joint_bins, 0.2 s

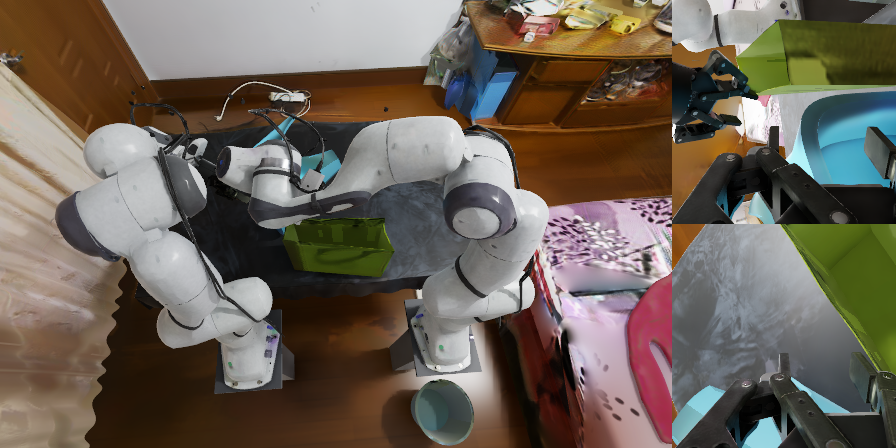R joints 1 16 67 -110 -34 83 28, 309 50 1007, 16 -58 -80, -69 51 -51, 50. L joints 16 6 8 -128 -41 76 59, 360 267 990, -38 -85 -36, 14 33 -93, 68. Camera -197 42 1842, 46 -3 -89, -7 -100 0

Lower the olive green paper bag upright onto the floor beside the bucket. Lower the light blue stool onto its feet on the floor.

123 128 138 129 139 134 107 146 134 122 134 110 111 136 136 196
